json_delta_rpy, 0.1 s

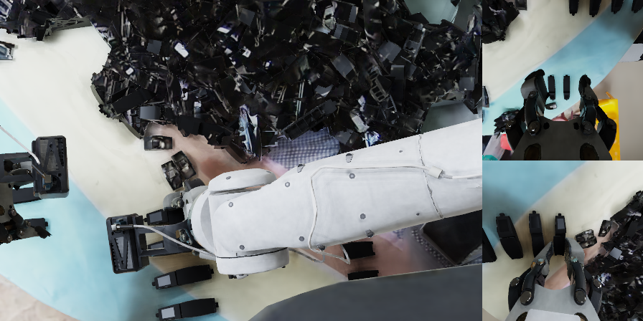R 355 99 26, 24 33 -91, 97 1 25, 22. L 386 281 76, 0 -43 -90, -100 0 0, 59. Camera 173 47 990, 25 -4 -97, -15 -99 0

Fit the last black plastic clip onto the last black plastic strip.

{"right": {"position": {"x": 0.9, "y": -0.1, "z": -0.7}, "grip": 0.00}, "left": {"grip": 0.50}}
